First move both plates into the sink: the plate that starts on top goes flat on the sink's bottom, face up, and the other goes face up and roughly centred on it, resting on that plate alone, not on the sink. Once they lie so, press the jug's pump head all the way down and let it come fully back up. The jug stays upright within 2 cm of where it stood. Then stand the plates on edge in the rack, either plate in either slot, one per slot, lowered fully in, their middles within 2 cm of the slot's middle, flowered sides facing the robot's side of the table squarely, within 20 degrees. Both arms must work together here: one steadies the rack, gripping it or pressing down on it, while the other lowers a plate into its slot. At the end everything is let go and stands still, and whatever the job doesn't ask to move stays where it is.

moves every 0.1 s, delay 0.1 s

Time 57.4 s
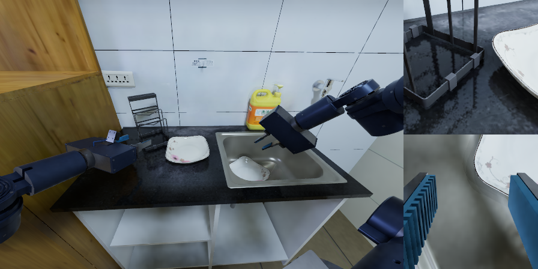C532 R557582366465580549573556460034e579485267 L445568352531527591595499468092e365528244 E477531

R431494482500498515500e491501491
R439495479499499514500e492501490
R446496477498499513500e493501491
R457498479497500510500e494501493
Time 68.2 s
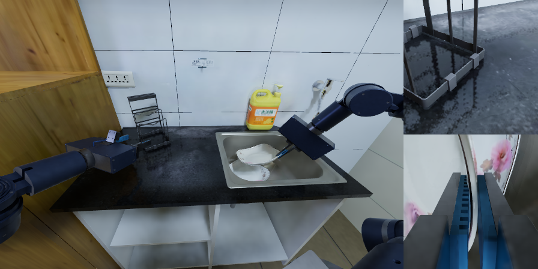C532 R584600366466591523567541438004e662532303 L445568352531527591595499468092e364528244 E477531

R492543502502495497496e494502512
R494526499501497499496e497502507
R498509499e499501503
hold
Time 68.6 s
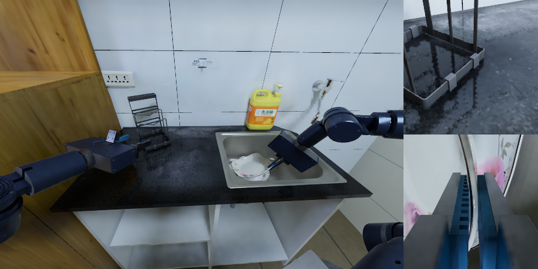C532 R581615367468592523572539443004e660533308 L445568352531527591595499468092e364528244 E477531

hold
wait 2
R500500500500500500508
hold
hold
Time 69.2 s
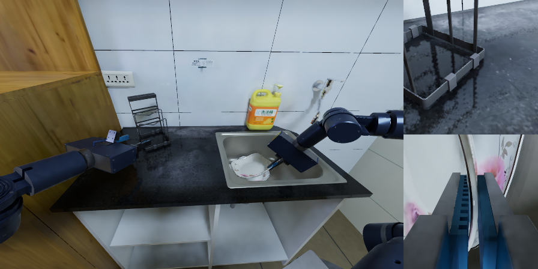C532 R581615367468592523572539443004e660533308 L445568352531527591595499468092e364528244 E477531

hold
hold
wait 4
R502517498497500498500e495500508
R507549494491500496500e487501521
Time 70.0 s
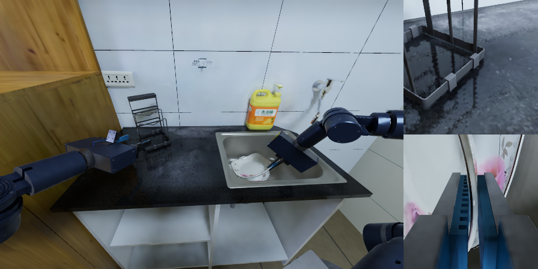C532 R581616367468592523572539443004e659533309 L445568352531527591595499468092e364528244 E477531

R509555492490500495500e486502523
R505529494494500497508e492501513
R501507497498500499508
R500500500500500500508
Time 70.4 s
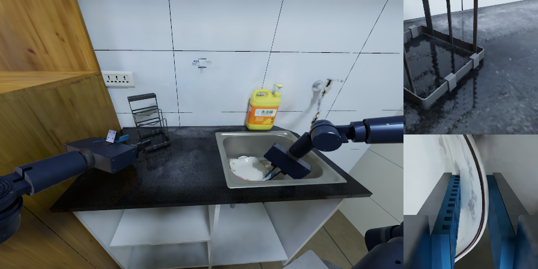C532 R582631366472595515573531440012e656534315 L445568352531527591595499468092e364528244 E477531

hold
hold
R500500499500500500521
R500500500500500500521
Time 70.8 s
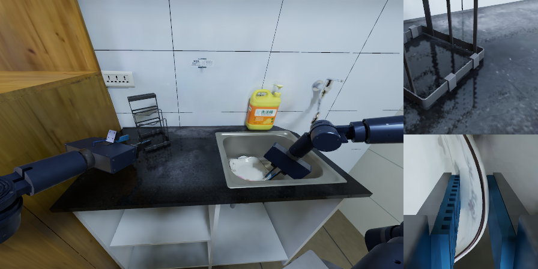C532 R582631366472595514573531440019e656534315 L445568352531527591595499468092e364528244 E477531

R500500500500500500507
hold
hold
hold
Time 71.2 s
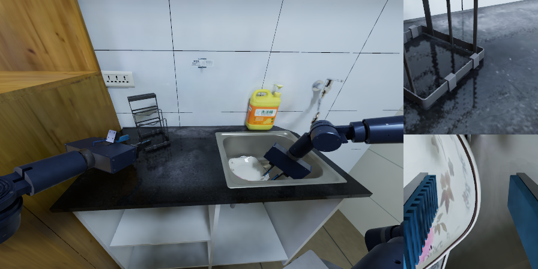C532 R582631366472595514573531440033e656533314 L445568352531527591595499468092e364528244 E477531

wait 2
R501488500
R502476499
R500462499502500500500
R499453500504499499500
R495448502510499498500
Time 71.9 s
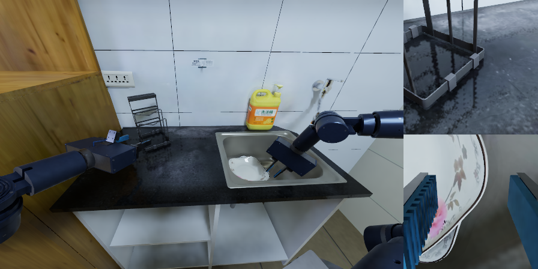C532 R583620365473595515574530440033e657532311 L445568352531527591595499468092e364528244 E477531

R491447503515498497500
R490447503517497497500
R490446505518498496500
R491452504516498496500
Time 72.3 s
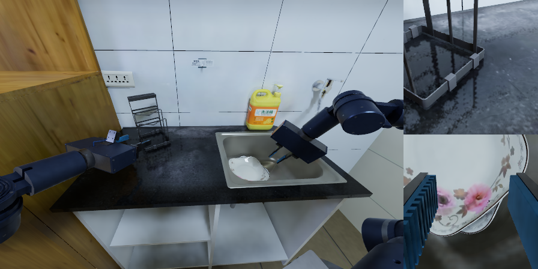C532 R580597366477591535576539449033e659529306 L445568352531527591595499468092e364528244 E477531

R492458503513498497500e495483490
R496476502507499499500e497487492
R499494501
hold
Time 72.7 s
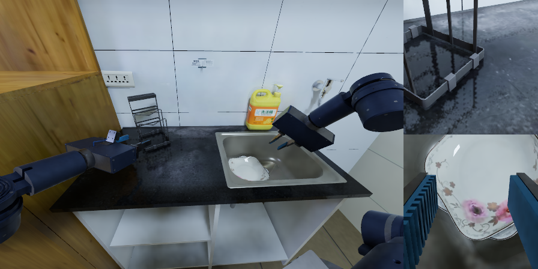C532 R577583367478585548579544458033e657523303 L445568352531527591595499468092e364528244 E477531

hold
hold
R504491508501503502466
R509482516502505505466
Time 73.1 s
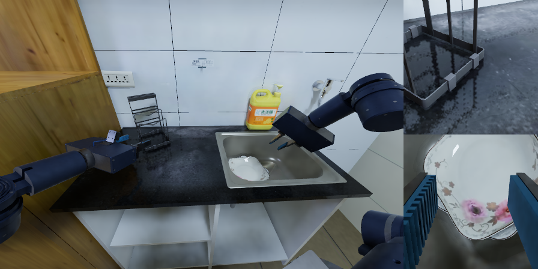C532 R578583368479585548578544457024e658524303 L445568352531527591595499468092e364528244 E477531

R514472525504507507484
R518466532504509509500
R519463535504510510500
R519462535505511510500e500494492
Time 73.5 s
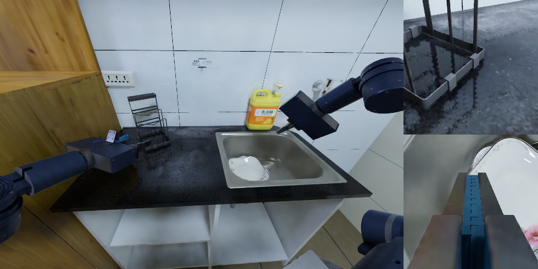C532 R584571379475580555567555450000e660525301 L445568352531527591595499468092e364528244 E477531

R520462535505510510500e498491492
R519460536505510510500
R519462535504510510500
R520462536504510510500
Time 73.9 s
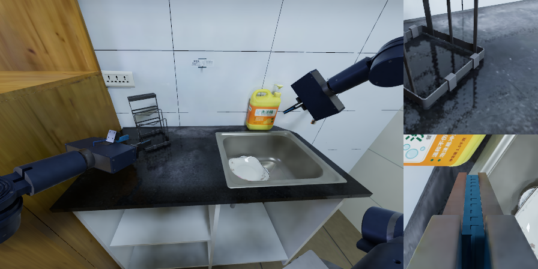C532 R593554395473572564549568445000e659523299 L445568352531527591595499468092e364528244 E477531

R519461536505510511500
R520462535505511510500
R517461536504510509500e483479504
R514461537504508509500e477476507
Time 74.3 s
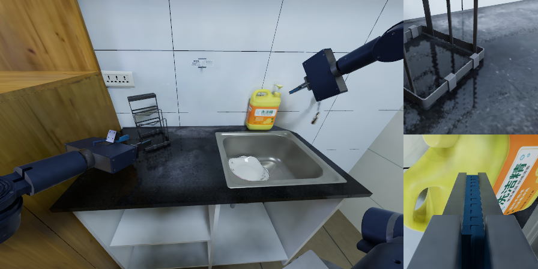C532 R602538411473563573529578444000e655519301 L445568352531527591595499468092e364528244 E477531

R504463534503505506500
R495469530
R494484516
R496497504
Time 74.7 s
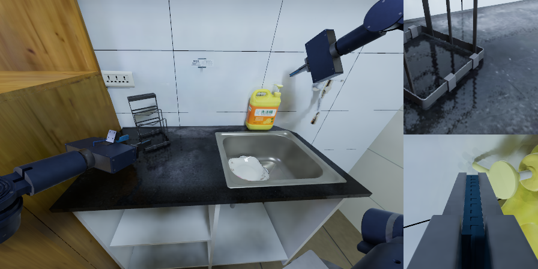C532 R603522424473558577519582446000e645510306 L445568352531527591595499468092e364528244 E477531

Re498496497
hold
hold
hold
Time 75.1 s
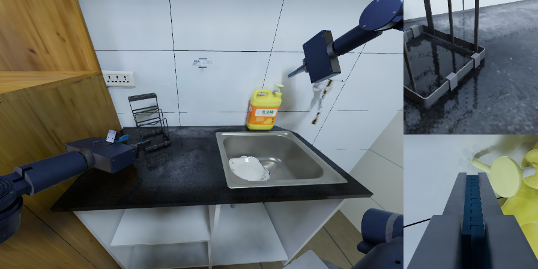C532 R603524424474559576520581444000e643509307 L445568352531527591595499468092e365528244 E477531

hold
hold
R496509507e498501503
R487527520e496503510
R486531521e495504512
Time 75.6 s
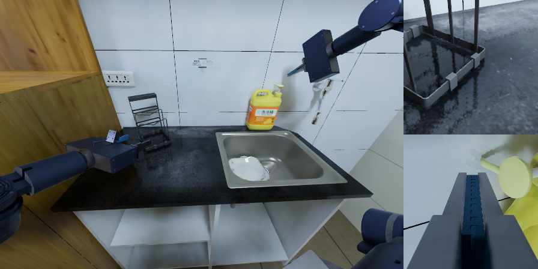C532 R602525427474558577519582445000e643509307 L445568352531527591595499468092e365528244 E477531

R493517509e498502505
R499504502
hold
hold
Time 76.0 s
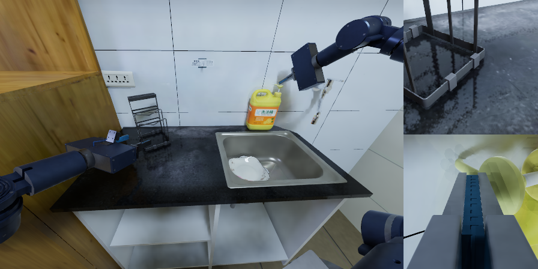C532 R598533431474559576521581445000e641510311 L445568352531527591595499468092e365528244 E477531

hold
R500504500
R500507500
R500508500
R501508500
R501505500
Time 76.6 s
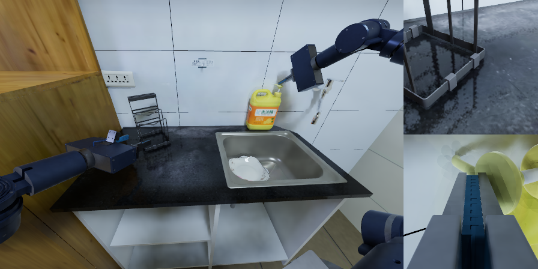C532 R598534431473558577520582446000e642510310 L445568352531527591595499468092e365528244 E477531

R500504500
R500506500
R500504500
R501504500
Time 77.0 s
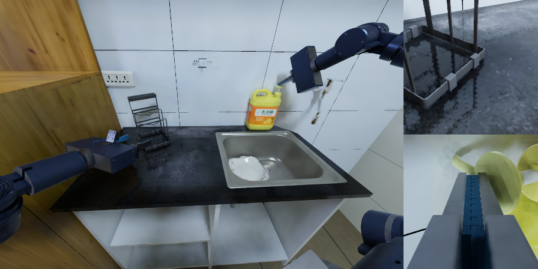C532 R597535431473557577520582446000e643511310 L445568352531527591595499468092e365528244 E477531

R501505500
R500504500
R500503500
R500504499
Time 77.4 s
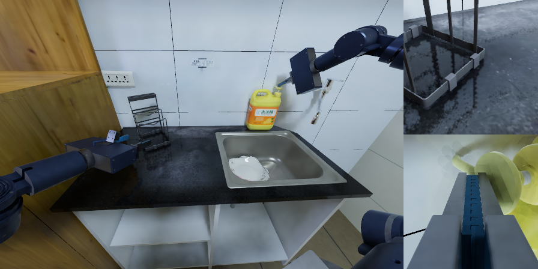C532 R597537431473557577520582446000e644512310 L445568352531527591595499468092e365528244 E477531

R501504499
R501504500
R500504500
R500504500
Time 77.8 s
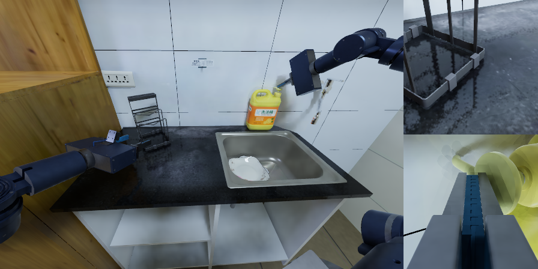C532 R597538431473557578520582447000e644512309 L445568352531527591595499468092e365528244 E477531

R501504500
R500500500
R500500500
hold
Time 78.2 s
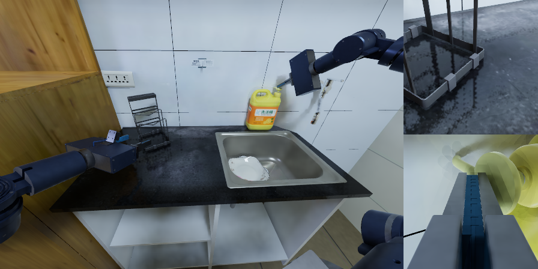C532 R597538432473557578520582447000e644512309 L445568352531527591595499468092e365528244 E477531

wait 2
R501492500
R501482500
R501474500
R501469500
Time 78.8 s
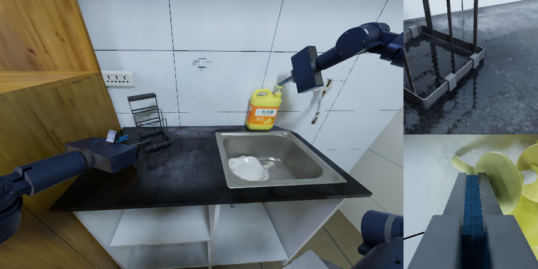C532 R598534431473558577519582446000e643511310 L445568352531527591595499468092e365528244 E477531

R500482500
R499496500
hold
hold
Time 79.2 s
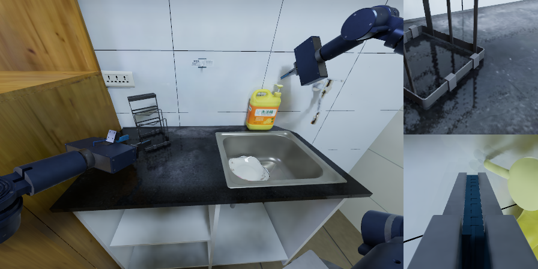C532 R599527431473558577519582446000e640509310 L445568352531527591595499468092e364528244 E477531

hold
R503495492500501500536
R506489485500501500536
R510483477500500500521
R514478470
R513478471
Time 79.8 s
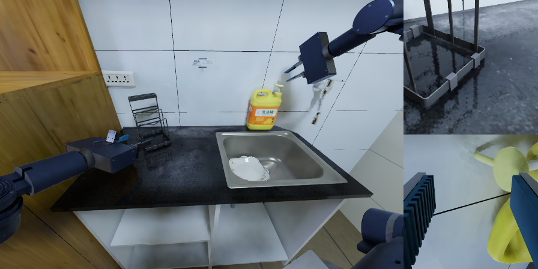C532 R602524424474559577520581445036e643508306 L445568352531527591595499468092e365528244 E477531

R512479473
R507488486
R501497497e499496494
Re498496496
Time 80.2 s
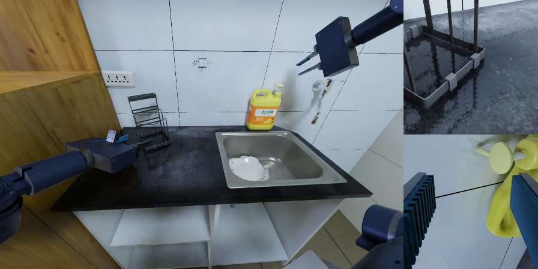C532 R606517415474559577519581445035e646508300 L445568352531527591595499468092e365528244 E477531

hold
hold
hold
hold
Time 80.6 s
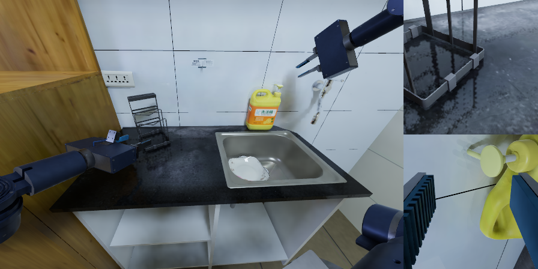C532 R606518415474559576519581444035e646507300 L445568352531527591595499468092e364528244 E477531

hold
R495510497498498499500e501501500
R483538488493491495500e504505502
R469572472486483490500e507509504
R462596454481478489500e510512504
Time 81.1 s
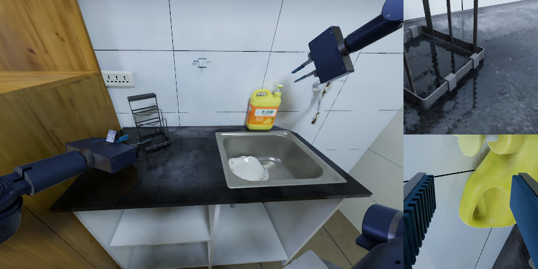C532 R600528411470565570529576442035e647508300 L445568352531527591595499468092e364528244 E477531

R460606436478474489500e511514504
R465604421476473491500e511515504
R473589416477475494500e510514503
R481565427482480496500e508511502
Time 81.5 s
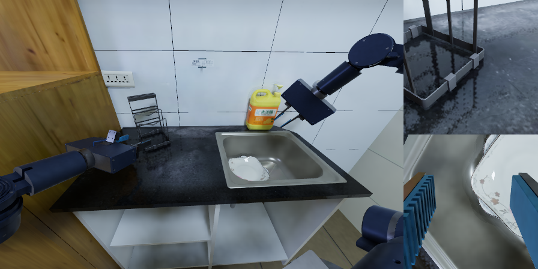C532 R584572383463587531563549440035e651514302 L445568352531527591595499468092e364528244 E477531

R490537452489488498500e505507501
R497512482496496500500e502502500
R499502497
hold
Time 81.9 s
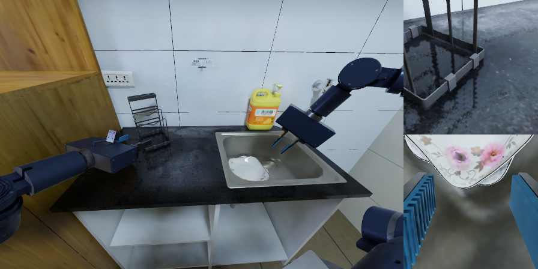C532 R580586365462592512574538444035e653517303 L445568352531527591595499468092e364528244 E477531

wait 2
R502510503e501502502
R505536506e504510505
R507563506501500500500e508518507
R506573499501500501500e510522507
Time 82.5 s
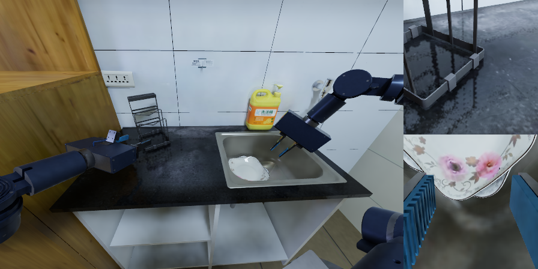C532 R581597368462592513574539444035e654519304 L445568352531527591595499468092e364528244 E477531

R503565491501499502500e510521504
R501541490500498502500e507514502
R500516495e503506501
R500503499
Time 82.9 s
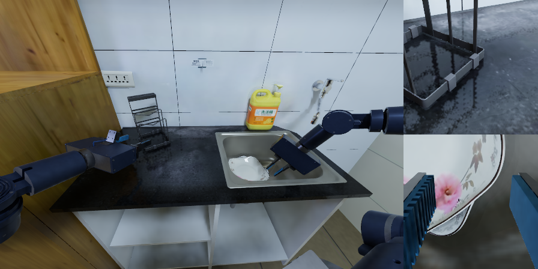C532 R582619365460591513574540446035e657526306 L445568352531527591595499468092e364528244 E477531

hold
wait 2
R498509502e497499505
R493530506e488499518
R491546506500498500500e482501528
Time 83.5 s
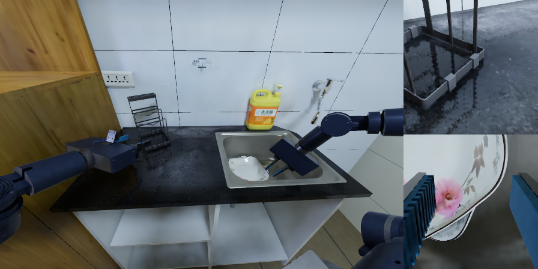C532 R581623366459590513573542446035e656527308 L445568352531527591595499468092e364528244 E477531

R494538502e485502523
R498518500e493501510
R500503500
hold
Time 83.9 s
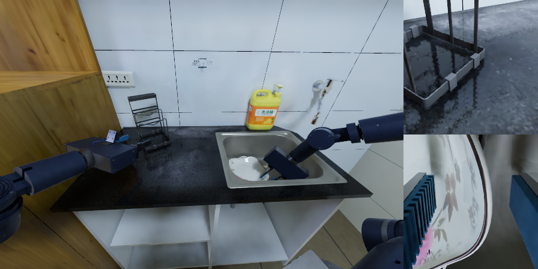C532 R579635367459590512574541447035e651528315 L445568352531527591595499468092e364528244 E477531

hold
hold
R500500500500500500464
R500500500500500500464
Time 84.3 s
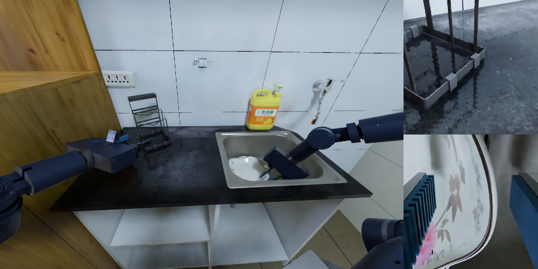C532 R579635367459590512574541447026e651527315 L445568352531527591595499468092e364528244 E477531

R500500500500500500483
R500500500500500500485
R500500500500500500485
R500500500500500500485
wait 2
R500488500
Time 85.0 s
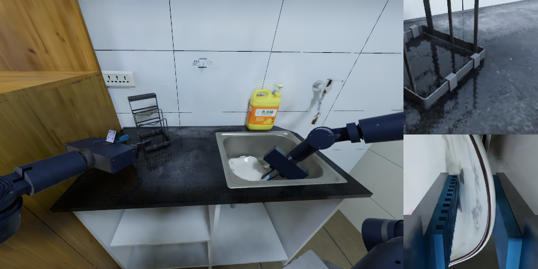C532 R579635367459590512574541447015e652527315 L445568352531527591595499468092e364528244 E477531

R500476500
R500463500
R500453500500500500489
R500448500500500500492
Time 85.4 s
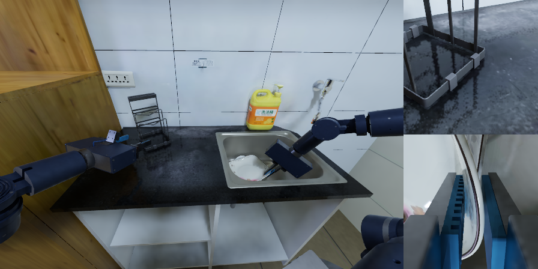C532 R579624367460591512575540448006e653525311 L445568352531527591595499468092e364528244 E477531

R500448500
R500447500
R499446500
R499447500
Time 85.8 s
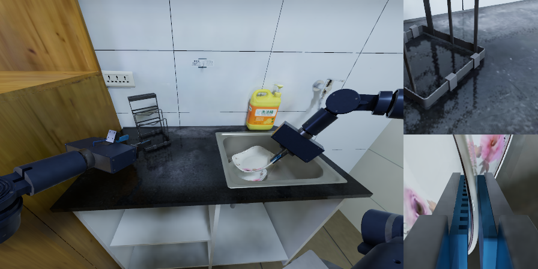C532 R580602366460591511575540448004e655521305 L445568352531527591595499468092e364528244 E477531

R499447500
R497446499
R496448498
R493455495
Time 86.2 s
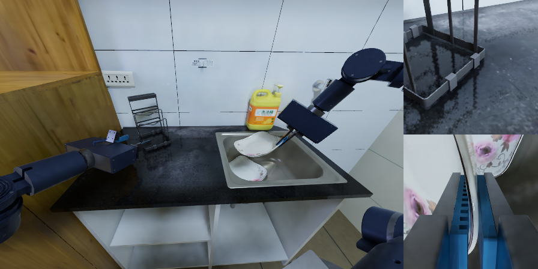C532 R580579366460591511575540447004e652515303 L445568352531527591595499468092e364528244 E477531

R489461493
R493478496
R498495498
R500499500
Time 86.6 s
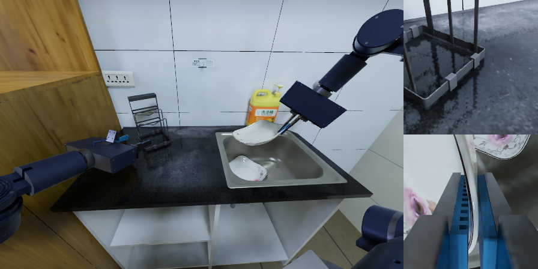C532 R576566364460591512576540448004e647510302 L445568352531527591595499468092e364528244 E477531

hold
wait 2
R500500502502500499496e500499500
R499499509505499497496e497497501
R499497519509497495496e493495503
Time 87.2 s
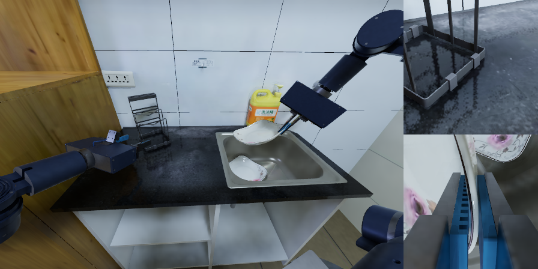C532 R577566365461591513576540448004e647510302 L445568352531527591595499468092e365528244 E477531

R498495527514495492496e490493505
R495490535518492489496e486490506
R491484540521490487496e483489507
R485479542524488486496e481488508
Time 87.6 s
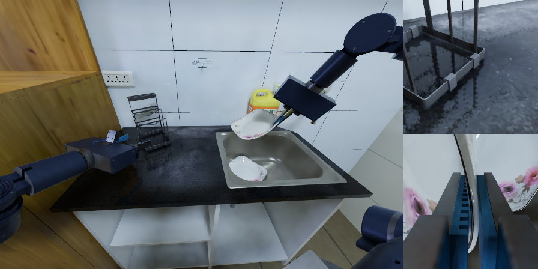C532 R575562378471590532585540465004e643507304 L445568352531527591595499468092e365528244 E477531

R477472543527485485496e479488507
R467464542529483484496e476488508
R458459536529481484496e475489509
R448456528529478484496e474489509
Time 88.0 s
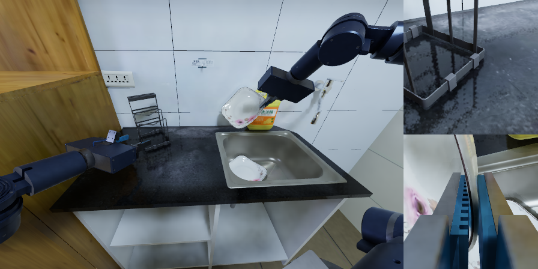C532 R564549397479576561597526501004e633502307 L445568352531527591595499468092e365528244 E477531

R437454520529476483496e472490509
R431456509527476484496e472491509
R424458498527475485496e473492508
R424463487526476486496e474494506
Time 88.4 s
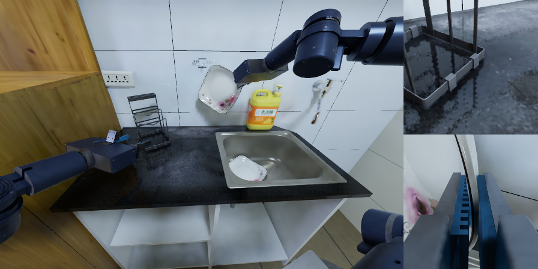C532 R536530404469552580591492540004e622498311 L445568352531527591595499468092e365528244 E477531

R426469479523477487496e476495505
R434476475520479488497e479496505
R441482472517481490496e482497504
R452488473514484492496e485498503
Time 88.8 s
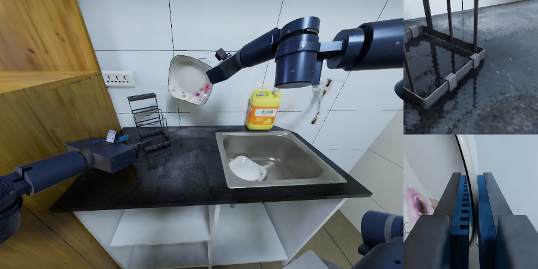C532 R506518394449533580569460560004e612496313 L445568352531527591595499468092e365528244 E477531

R466492479510489495496e489498502
R481496488506494497496e494499501
R493498495502497499496e498499500
hold
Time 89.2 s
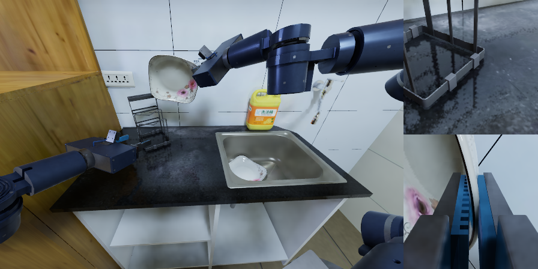C532 R493515386440527576557448563004e608495314 L445568352531527591595499468092e365528244 E477531

hold
hold
hold
L500503504499499500500e505497503
L503514514495495501500e520492511
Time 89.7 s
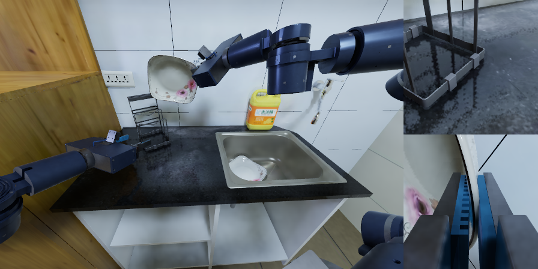C532 R493515386440527575556447564004e608495314 L445568353530527591595499468092e366528245 E477531

L506525524492491501500e538488520
L508531529491489501500e552486523
L509530531492487502500e563486522
L509525527495486502500e566490518
